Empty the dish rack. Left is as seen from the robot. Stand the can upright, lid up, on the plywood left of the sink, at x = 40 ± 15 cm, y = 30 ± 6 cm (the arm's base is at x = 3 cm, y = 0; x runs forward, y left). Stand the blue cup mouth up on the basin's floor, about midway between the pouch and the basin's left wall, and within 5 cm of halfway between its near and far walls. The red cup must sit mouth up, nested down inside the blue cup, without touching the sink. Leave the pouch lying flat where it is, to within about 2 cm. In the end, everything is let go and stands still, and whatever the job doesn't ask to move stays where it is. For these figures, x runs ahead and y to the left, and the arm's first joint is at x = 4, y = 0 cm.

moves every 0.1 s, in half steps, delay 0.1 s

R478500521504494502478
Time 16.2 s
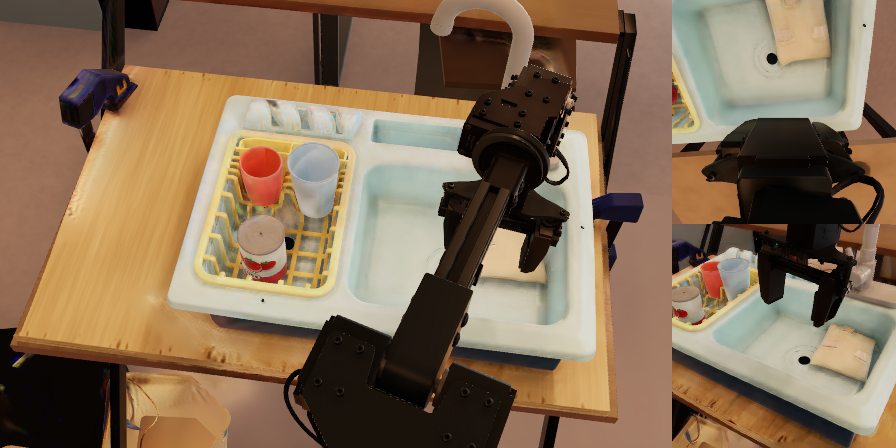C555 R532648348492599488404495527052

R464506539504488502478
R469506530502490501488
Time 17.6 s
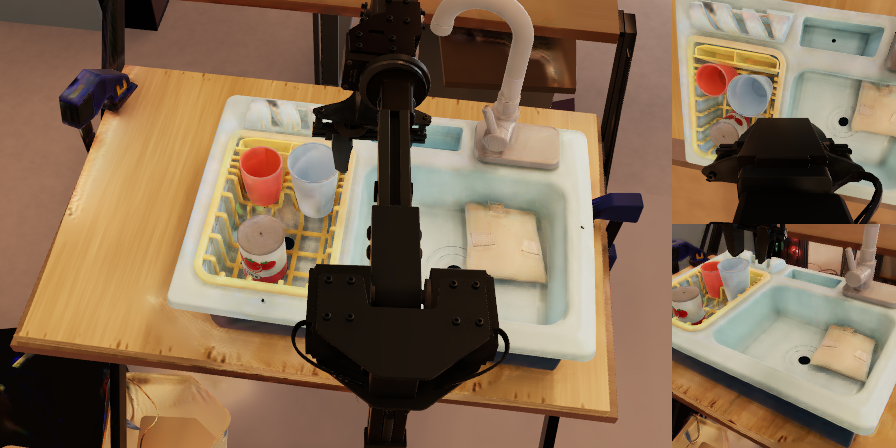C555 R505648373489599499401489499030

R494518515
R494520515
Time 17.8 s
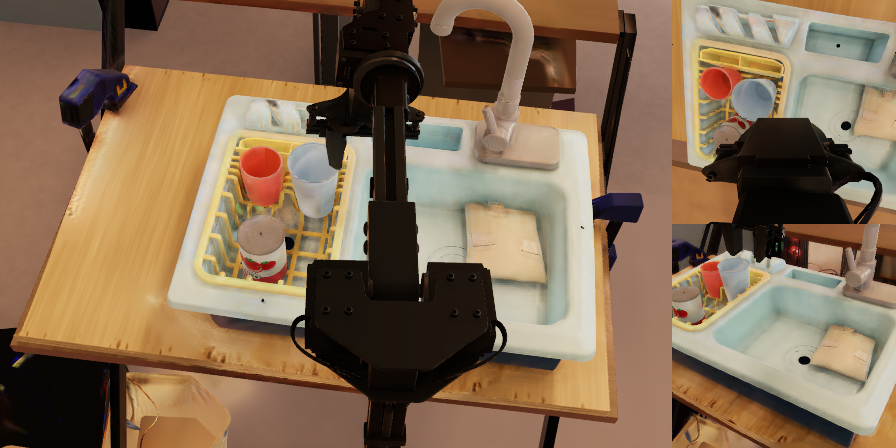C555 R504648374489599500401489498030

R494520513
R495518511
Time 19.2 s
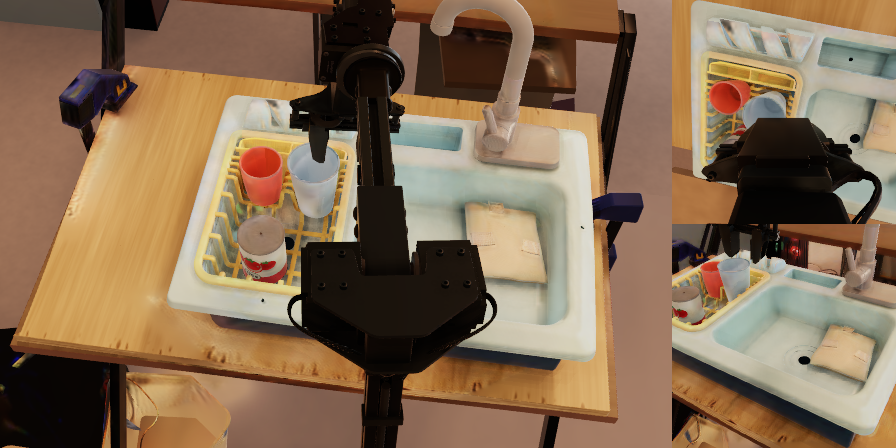C555 R500651378489599500401489497030

hold
R500510500
R497520503
R494524499
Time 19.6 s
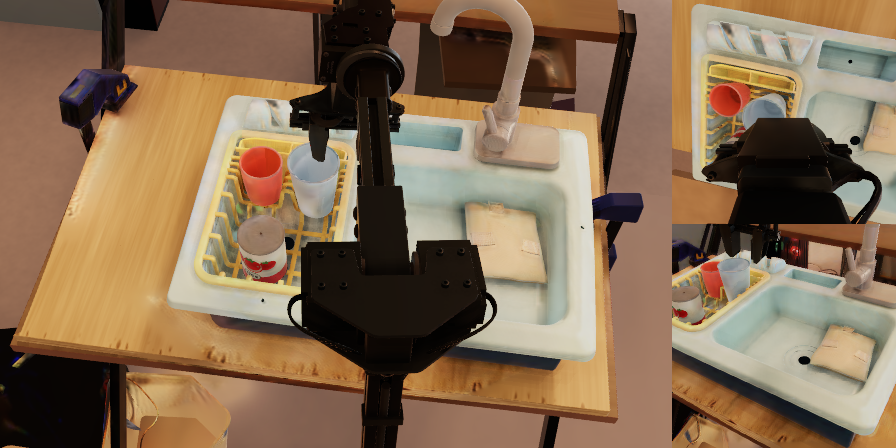C555 R500651378489599501401489497030

R494528498
R499518497
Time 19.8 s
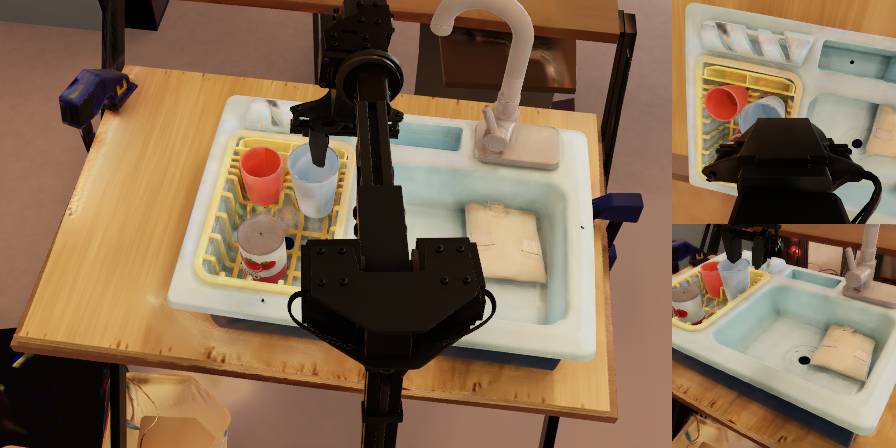C555 R500654379489599501401489498030

R497514497
R496516498
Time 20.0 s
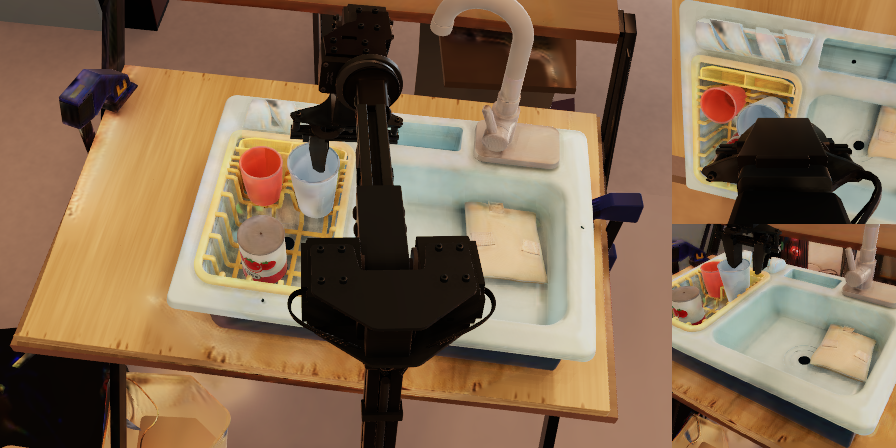C555 R500655379489599501401489498030

R494518498
R497512497
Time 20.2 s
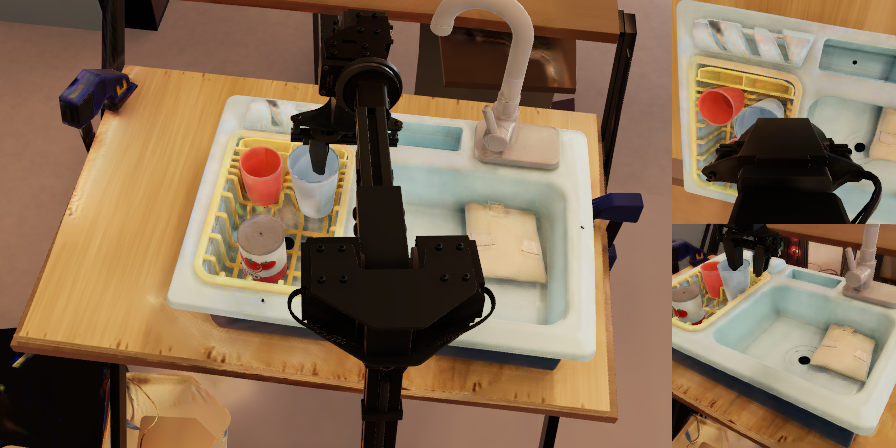C555 R500657379489599501401489498030

R495510496
R494514498
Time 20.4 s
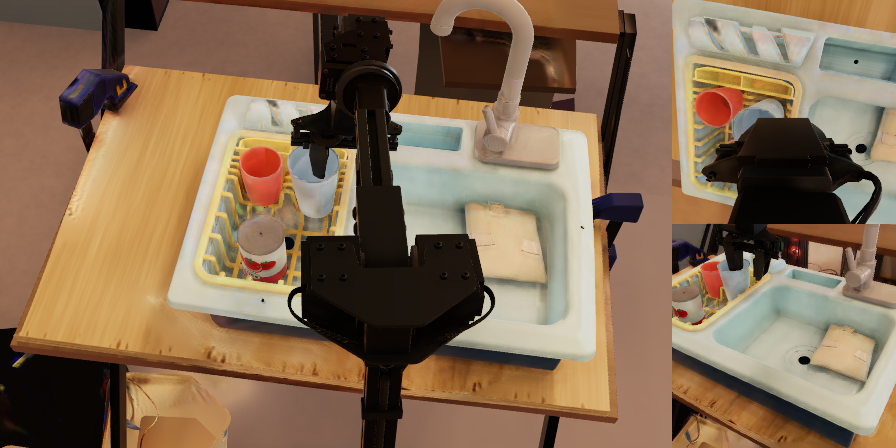C555 R500658379489599501401489498030

R494516498
R494512498
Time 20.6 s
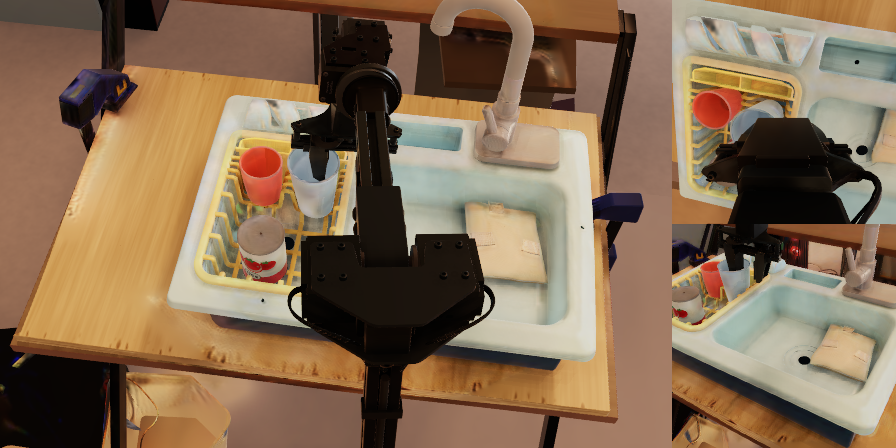C555 R500659379489599501401489498030

R494506498500498500470
R494504498500498500470
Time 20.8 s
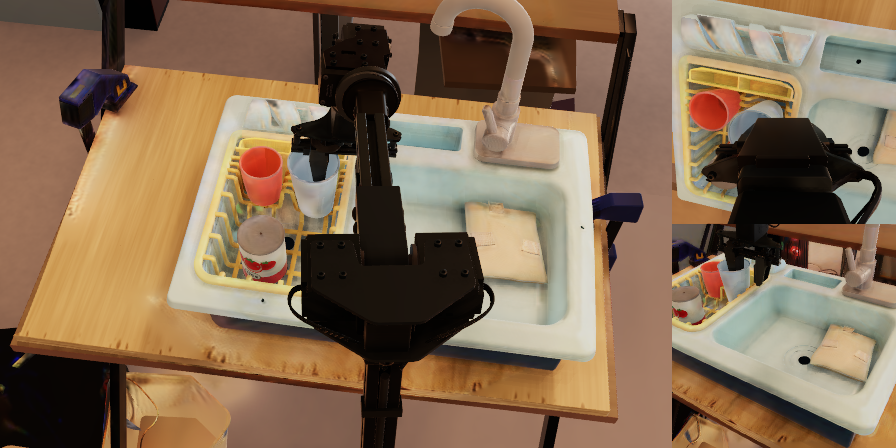C555 R500660379489599501401489498023

R494500498500498500485
R497502497498500499495
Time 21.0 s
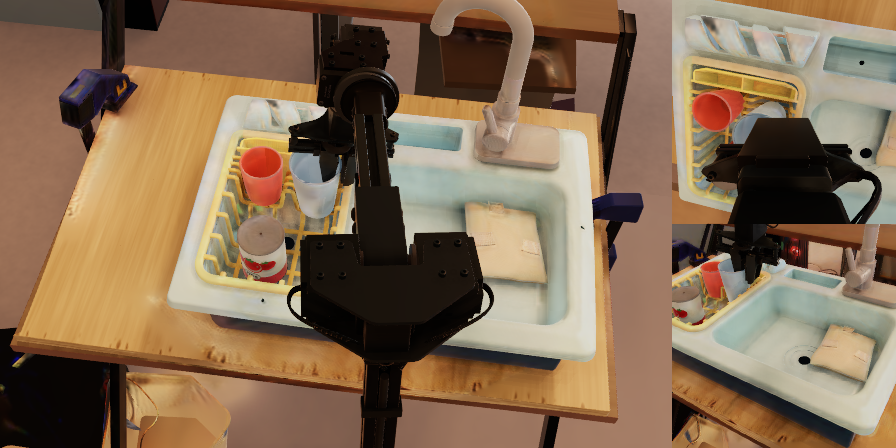C555 R499660379489599501401489498006

R497500497500498500495
R499500497500498500495
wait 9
R499476502
R500452500
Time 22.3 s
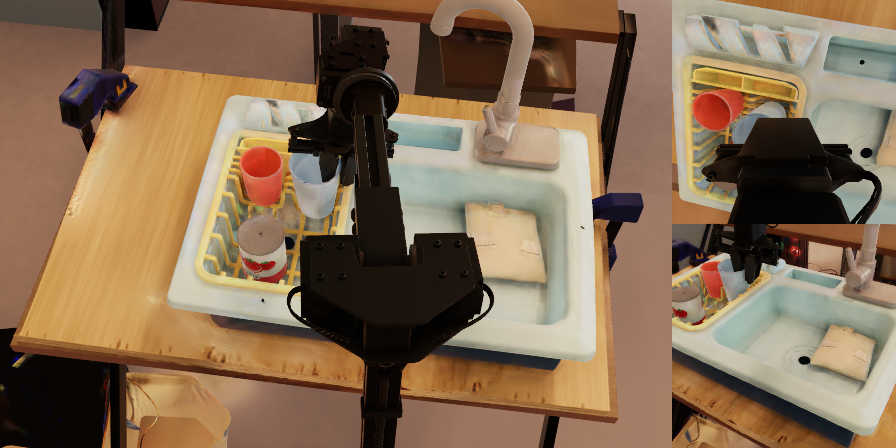C555 R499660379489599501401489498006

R500430500
R502414505
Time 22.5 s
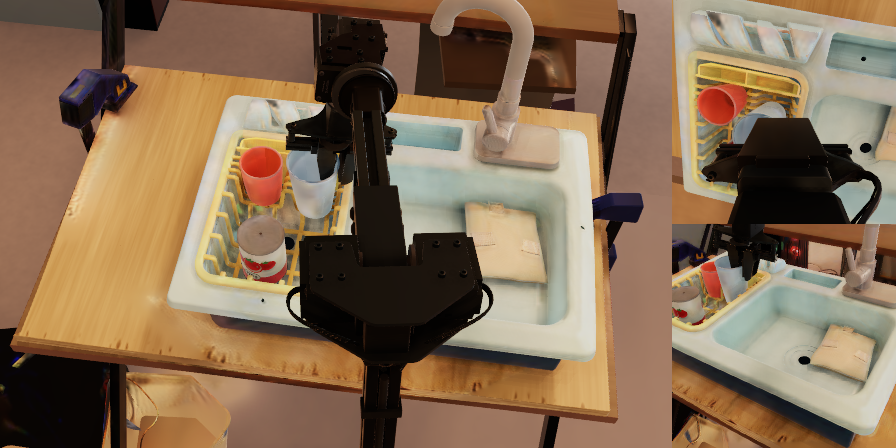C555 R499657378488599498401488497006

R522416494
R543428482
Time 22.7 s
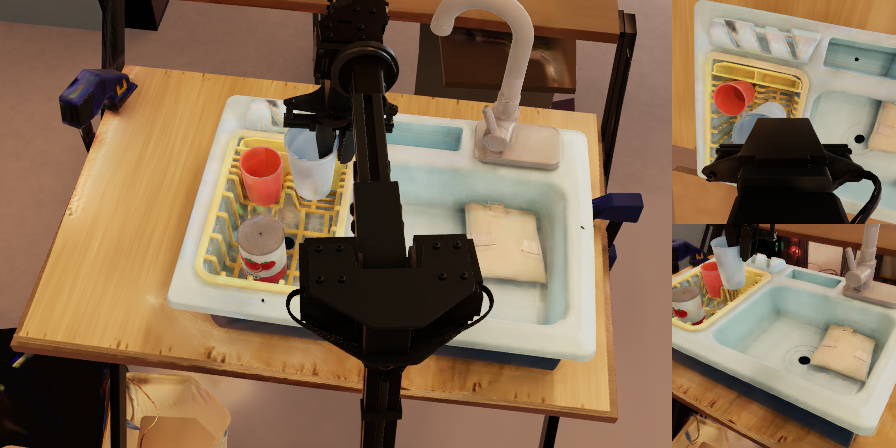C555 R499649378488599498401488497006

R562454472
R572474470
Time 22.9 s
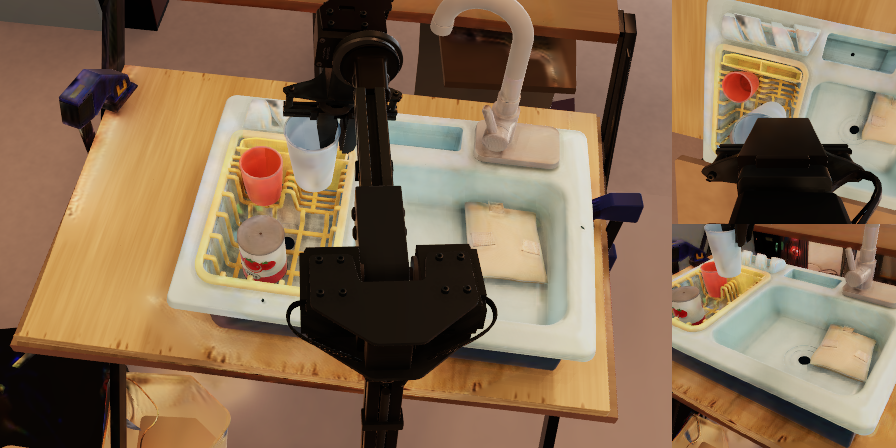C555 R500644376488599499401488494006

R576484470503506499495
R575494467500508500495
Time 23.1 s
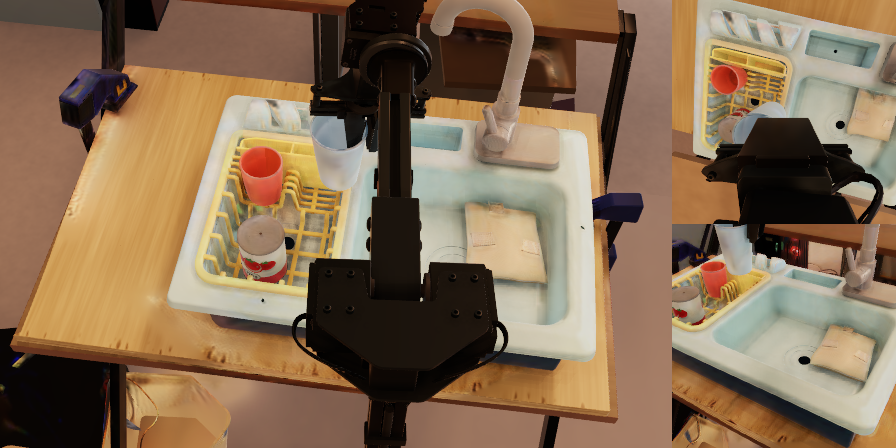C555 R506642373488599500401488494006

R576500465501506498495
R569500467
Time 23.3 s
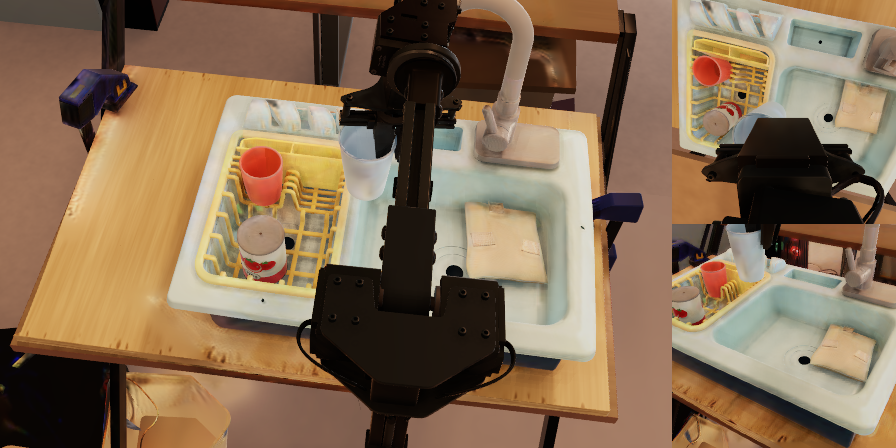C555 R513642370488599499401488494006

R555522474503506499495
R546546480503506499495
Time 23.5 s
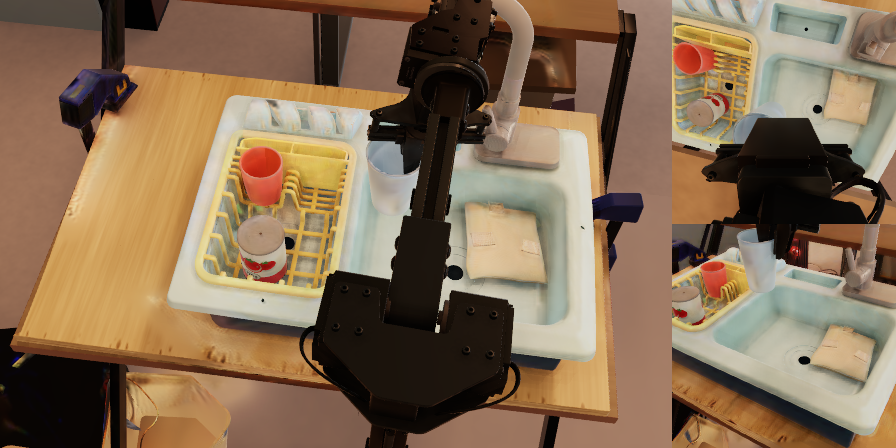C555 R518644367488599498401488495006

R535550485
R523546492
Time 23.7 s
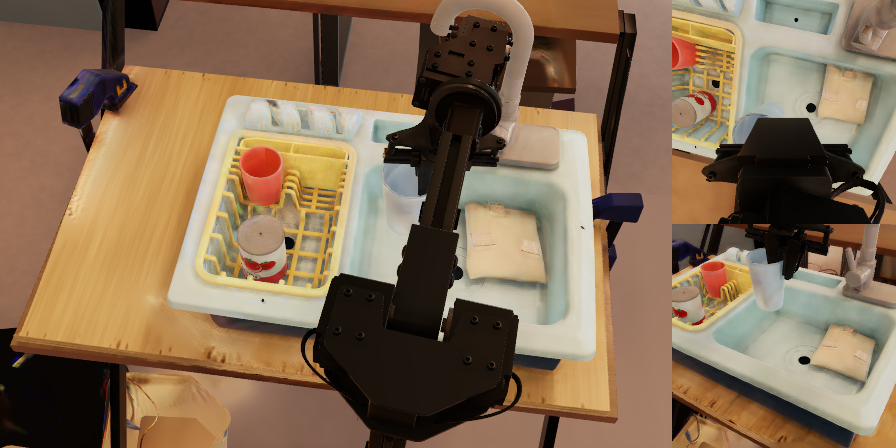C555 R521650365488599498401488495006

R514546497
R510542498
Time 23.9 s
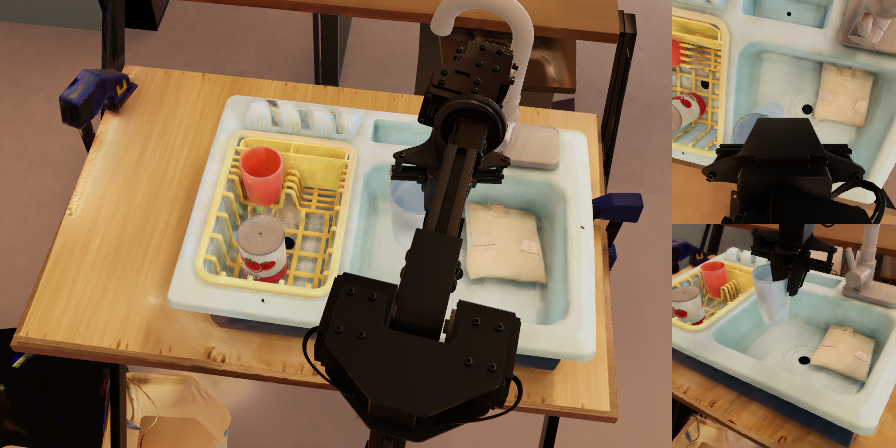C555 R522654365489599499401489496006

R509534500
R509524500
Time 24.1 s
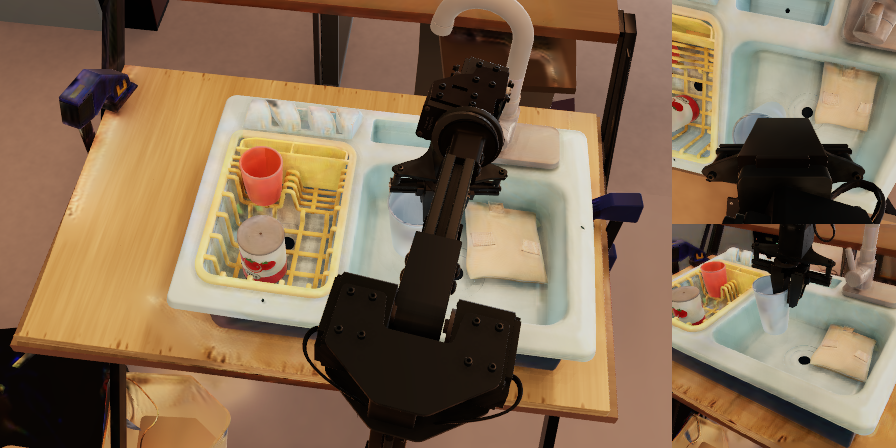C555 R522658365489599500401489496006

R511520500
R510518502
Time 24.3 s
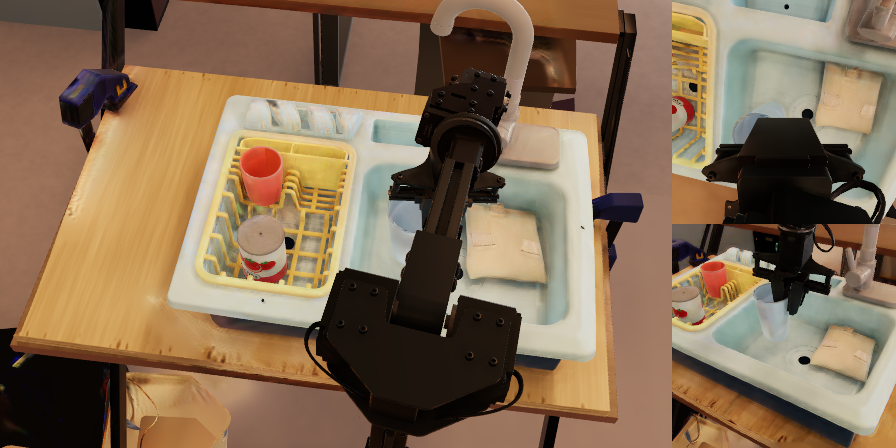C555 R522660365489599500401489496006

R511518500
R511516500
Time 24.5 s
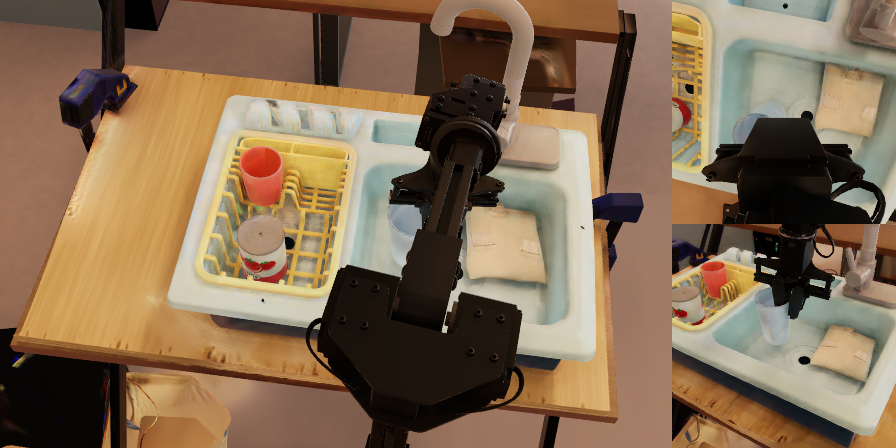C555 R523662365489599500401489496006

R508514501
R511514500
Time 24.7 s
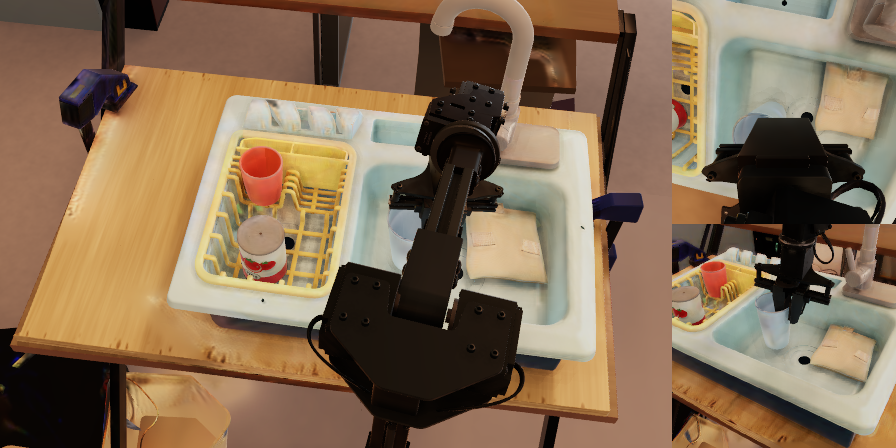C555 R523664365489599500401489496006

R510512502
R508510501
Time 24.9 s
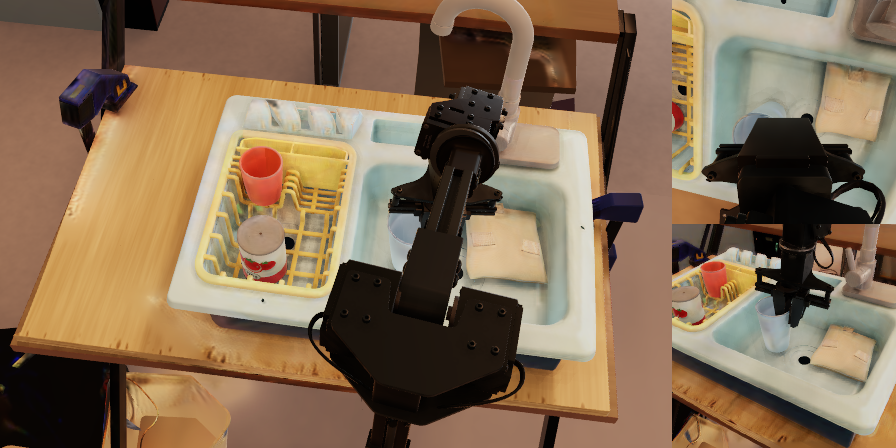C555 R523665365490599500401490496006

R508504501
R510500502
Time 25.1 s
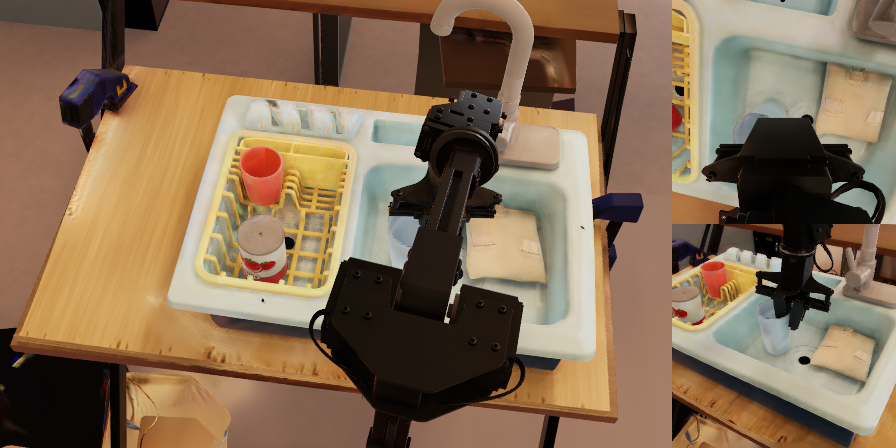C555 R523666365489599500401489496006

R511498500
R510498502
R510498502
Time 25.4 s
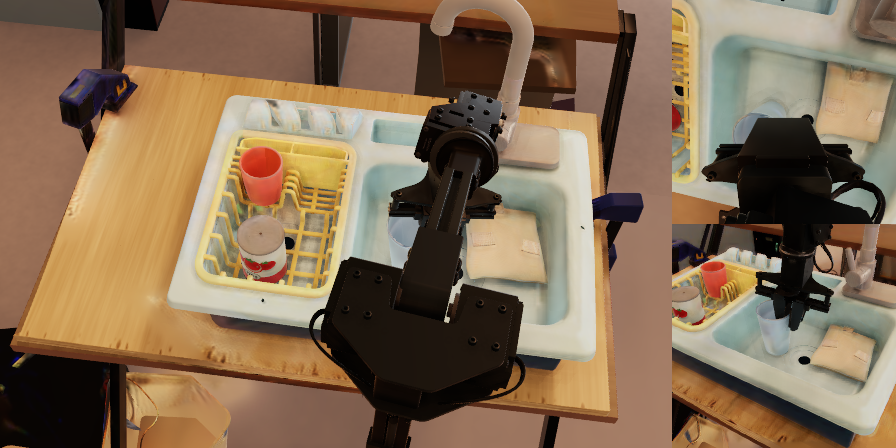C555 R523666365489599500401489496006

R506498502
R504500500
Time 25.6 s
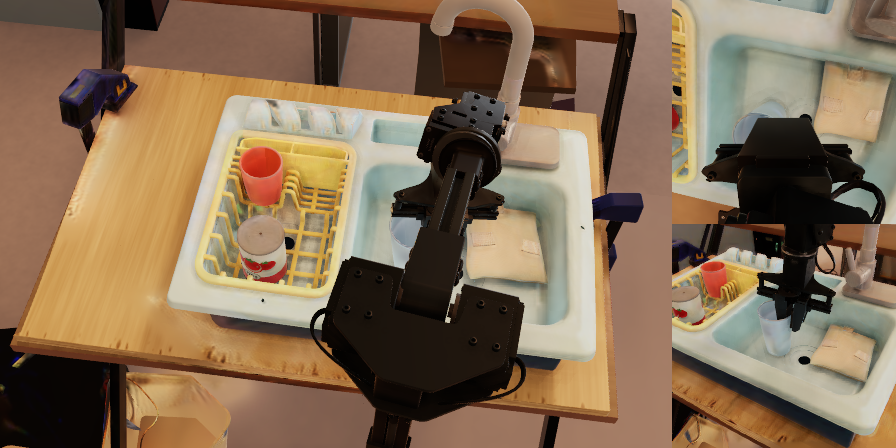C555 R523666365490599500401490497006

R502500501
hold
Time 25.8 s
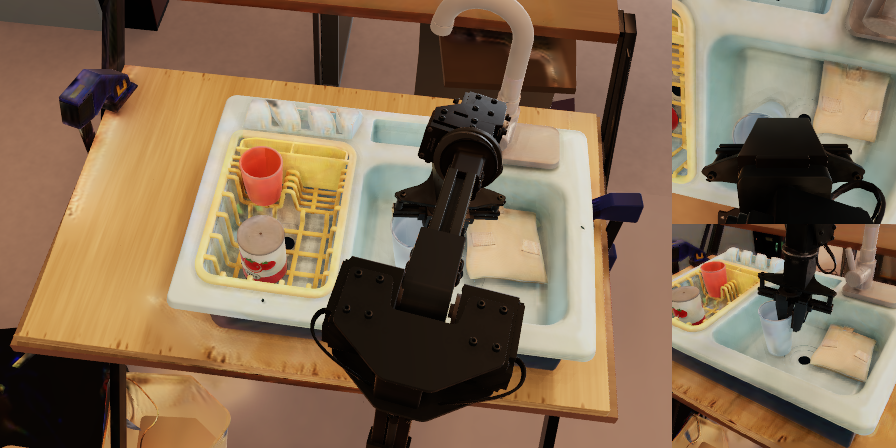C555 R524666365490599500401490497006

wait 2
R502500501500500500515
R502500501500500500515
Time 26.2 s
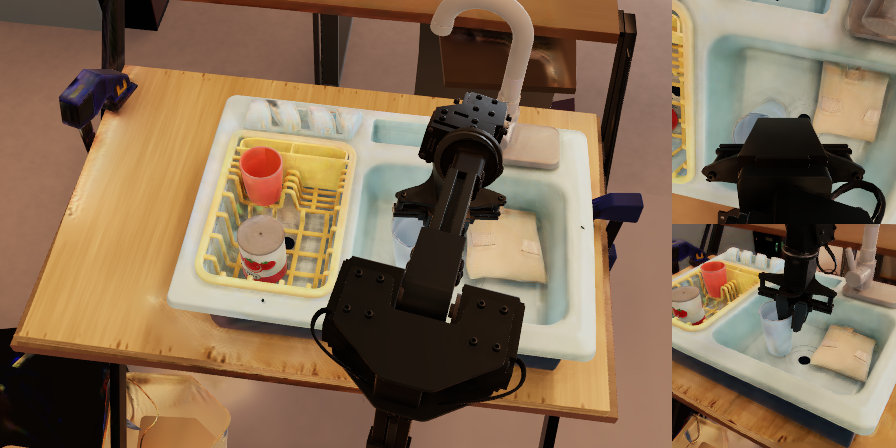C555 R524666365490599500401490497007

R500500500500500500511
hold
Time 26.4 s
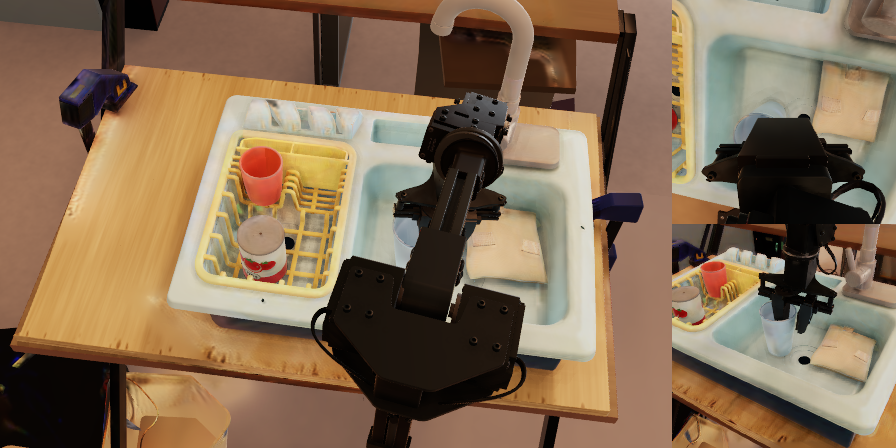C555 R524667365490599500401490497019

hold
hold
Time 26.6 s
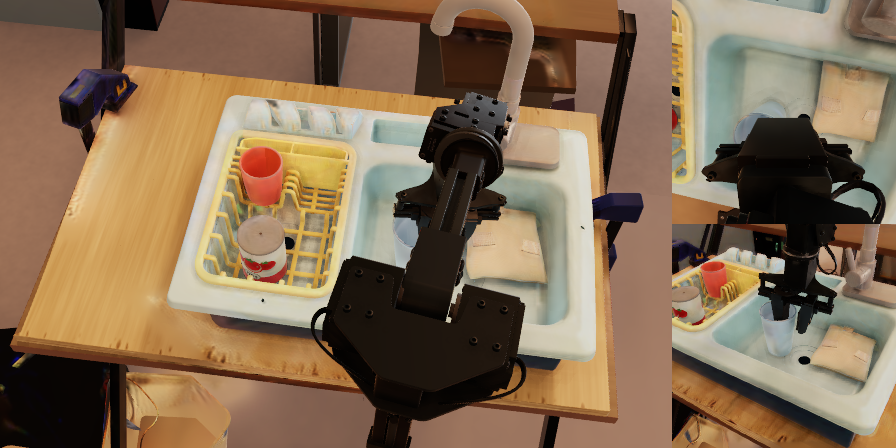C555 R524667365490599500401490497019

hold
R504464502500498500532
R506428501500496500532
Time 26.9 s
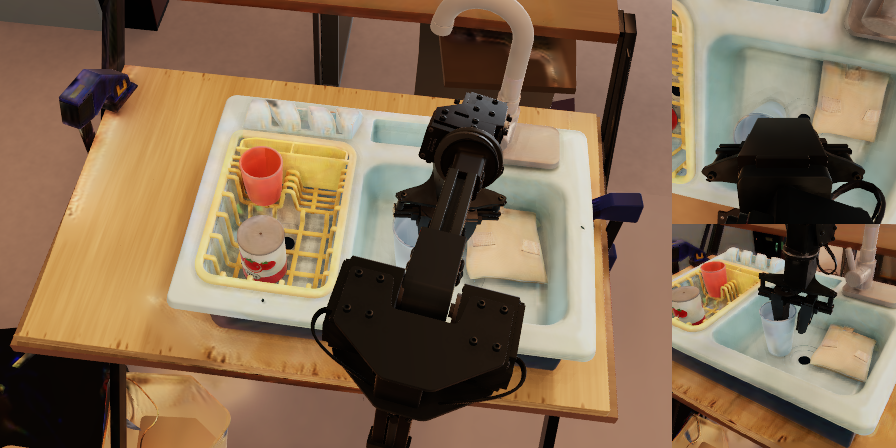C555 R524666365489599500401489497026

R482428512504492495519
R454446520505490493500
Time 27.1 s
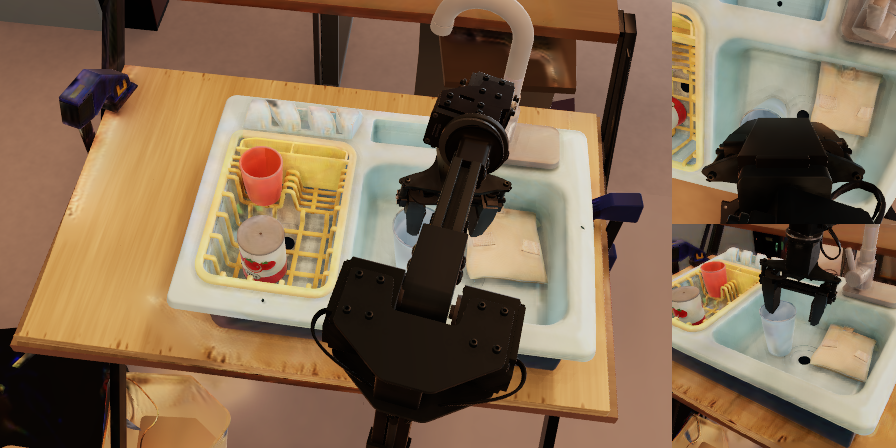C555 R524660365489599499401489496050

R446460520502490494500
R431478523500488496500
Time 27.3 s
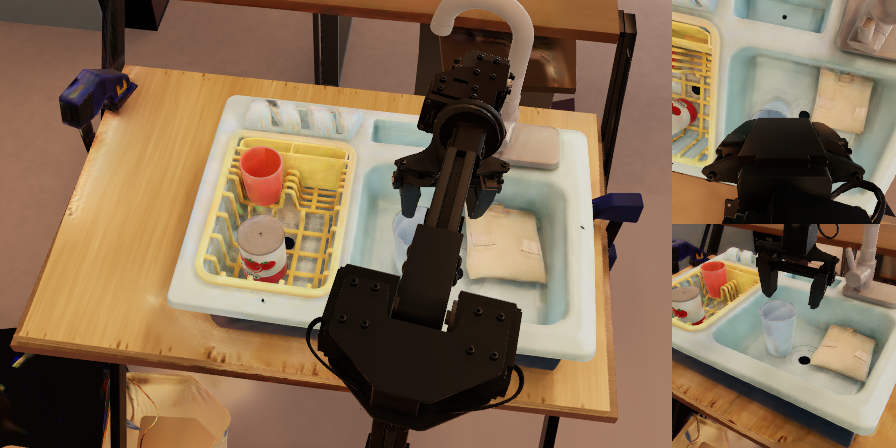C555 R522656367490600500401490495051

R427490523500488496500
R422494525500486496500
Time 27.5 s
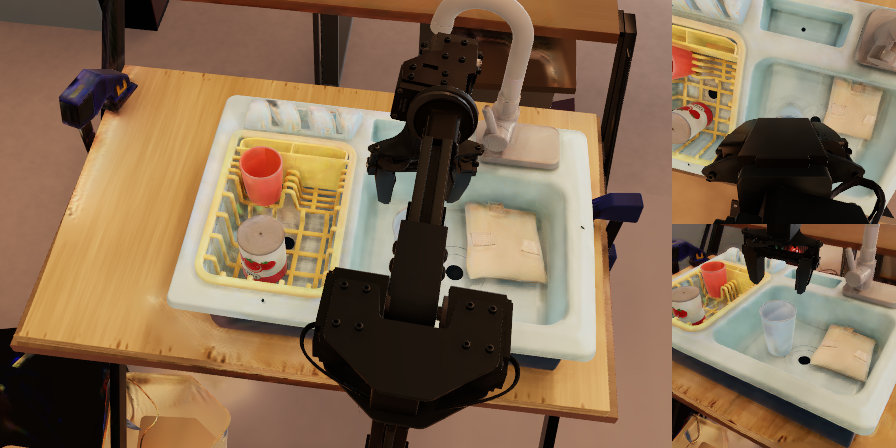C555 R516654369492600501401492492051

R446498514499490497500
R447500512497490497500
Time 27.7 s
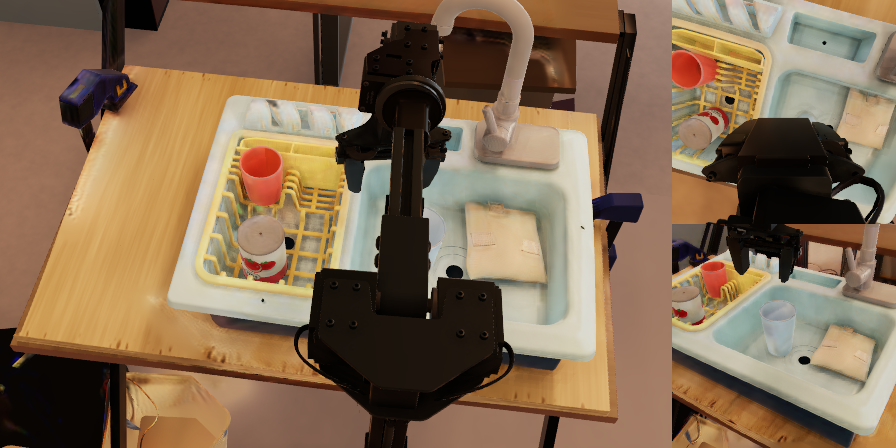C555 R509653372493600502401493488051

R437498520498490495500
R423498526501486494500
